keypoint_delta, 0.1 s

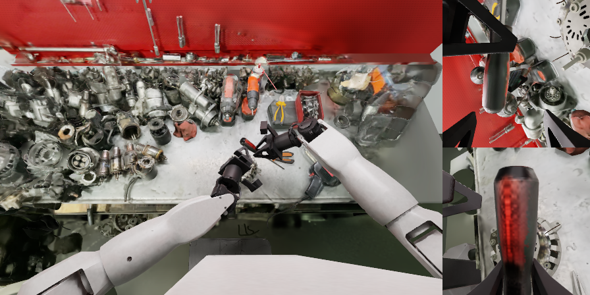R 137 767 314, -75 65 -9, 20 36 91, 26. L 69 726 290, 29 46 84, -52 81 -26, 63. Base. Head 0 66. Camera 934, 0 92 40, 100 0 0

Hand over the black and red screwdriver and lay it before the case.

R507491516518518508508503471 L489486505501536460499532495 B500500500
